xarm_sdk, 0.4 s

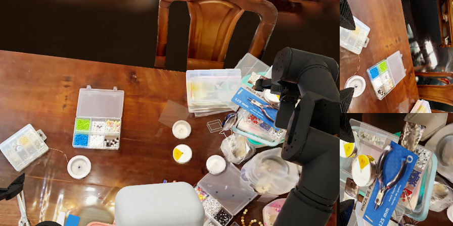R 575 -295 238, 25 0 -97, 8 100 2, 92. L 265 449 221, 75 -30 -59, -36 -93 2, 92. Camera -29 -44 1565, 35 4 -93, 12 -99 0
right.set_servo_cartesian([575.4, -295.0, 237.6, 179.0, 14.2, 175.0])
right.set_gripper_position(850)
left.set_servo_cartesian([265.0, 449.1, 220.5, 178.5, -54.1, -20.1])
left.set_gripper_position(850)

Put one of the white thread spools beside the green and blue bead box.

right.set_servo_cartesian([572.8, -295.1, 235.2, 179.0, 13.8, 175.1])
